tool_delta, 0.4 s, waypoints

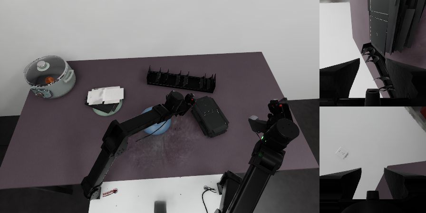R 461 564 342, 57 5 82, 51 76 -40, 44. L 177 842 520, 73 47 50, -45 88 -18, 49. Camera 986, 0 86 51, 100 1 0

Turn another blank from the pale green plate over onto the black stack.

R500500500500500500501 L396567406498453475508
